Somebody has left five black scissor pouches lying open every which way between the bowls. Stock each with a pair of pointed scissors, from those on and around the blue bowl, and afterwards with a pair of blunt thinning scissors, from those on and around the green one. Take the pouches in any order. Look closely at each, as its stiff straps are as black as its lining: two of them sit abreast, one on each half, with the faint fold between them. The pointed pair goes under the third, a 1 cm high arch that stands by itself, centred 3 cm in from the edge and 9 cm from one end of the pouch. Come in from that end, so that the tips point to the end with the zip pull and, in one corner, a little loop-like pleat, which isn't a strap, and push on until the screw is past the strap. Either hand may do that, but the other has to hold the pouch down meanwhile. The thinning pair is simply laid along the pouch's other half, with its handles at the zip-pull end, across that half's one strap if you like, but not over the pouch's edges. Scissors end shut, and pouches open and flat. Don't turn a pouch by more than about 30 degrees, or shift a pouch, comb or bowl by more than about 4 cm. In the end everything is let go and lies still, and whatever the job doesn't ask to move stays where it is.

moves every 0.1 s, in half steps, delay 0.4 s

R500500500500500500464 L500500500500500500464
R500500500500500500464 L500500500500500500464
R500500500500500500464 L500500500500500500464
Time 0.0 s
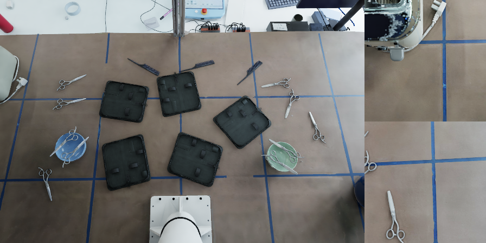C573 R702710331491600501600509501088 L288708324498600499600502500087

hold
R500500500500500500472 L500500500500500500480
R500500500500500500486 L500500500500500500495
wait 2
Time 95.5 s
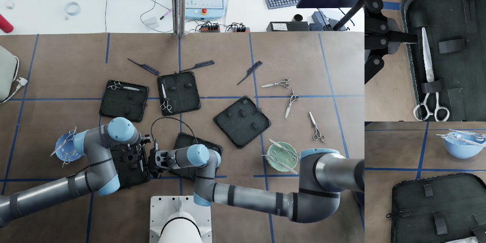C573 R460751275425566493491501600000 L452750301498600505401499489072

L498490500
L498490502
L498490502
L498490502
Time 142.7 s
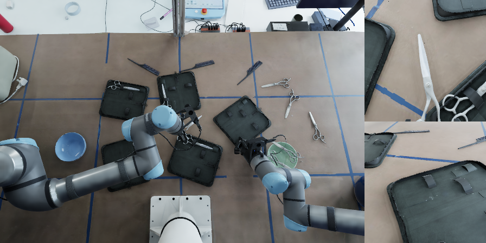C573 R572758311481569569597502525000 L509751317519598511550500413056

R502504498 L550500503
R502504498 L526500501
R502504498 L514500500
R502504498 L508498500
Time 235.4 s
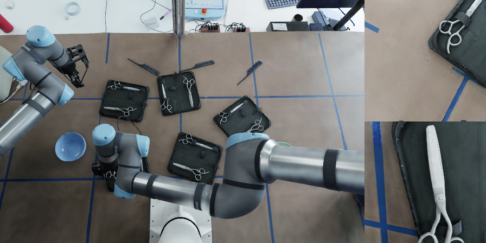C573 R424754263487590459597519511067 L380736372500600500547501412071

R506460502
R506458502
R506458502
R506458502
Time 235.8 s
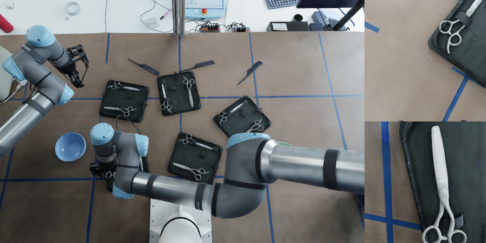C573 R424750263487590459597520512070 L380736372500600500547501412071

R506458502
R506458502
R504470504
R504480504
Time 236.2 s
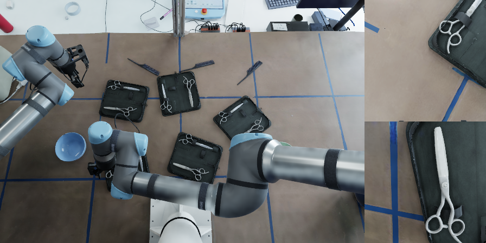C573 R424745263487590459597520512072 L380736372500600500547501412071

R504490504
R506496502
R506500502
R506502502
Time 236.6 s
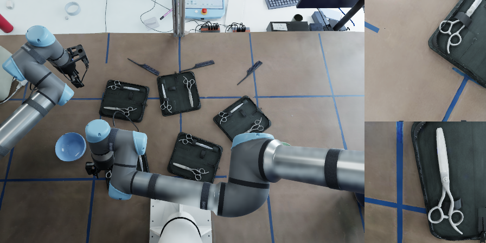C573 R424740263487590459597520512072 L380736372500600500547501412071

R506504502
R504504502
hold
hold
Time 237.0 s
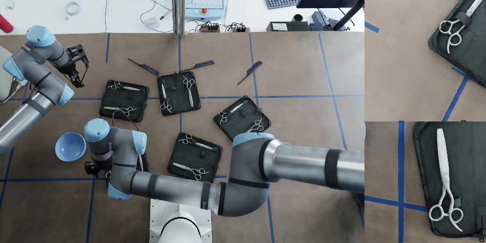C573 R424739263487590459597520512072 L380736372500600500547501412071

hold
hold
hold
hold
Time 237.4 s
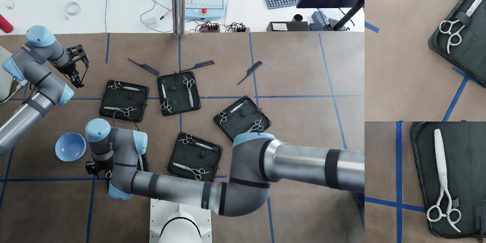C573 R424740263487590459597519512072 L380736372500600500547501412071

hold
hold
hold
hold
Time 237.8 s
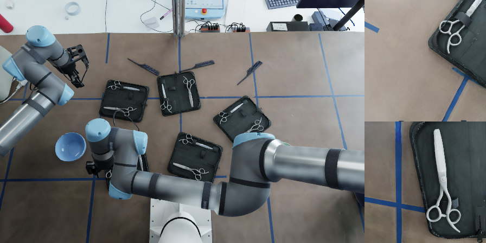C573 R424740263487590459597519511072 L380736372500600500547501412071

hold
hold
hold
hold
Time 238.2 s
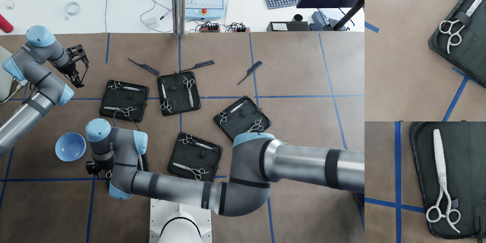C573 R425740263487590459597519511072 L380736372500600500547501412071

hold
hold
hold
hold
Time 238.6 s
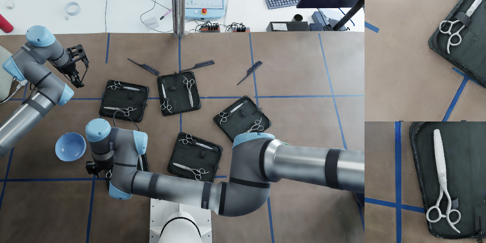C573 R425740263487590459597519511072 L380736372500600500547501412071

done
